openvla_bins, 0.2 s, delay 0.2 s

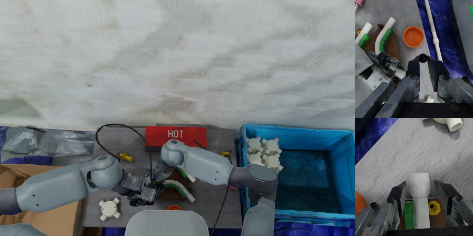R -134 346 1349, -40 71 59, -66 -66 35, 44. L -100 322 1137, 40 53 75, -25 85 -46, 13. Camera 1555, 2 -49 -87

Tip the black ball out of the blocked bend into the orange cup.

127 128 128 128 128 128 0 128 128 128 128 128 128 0
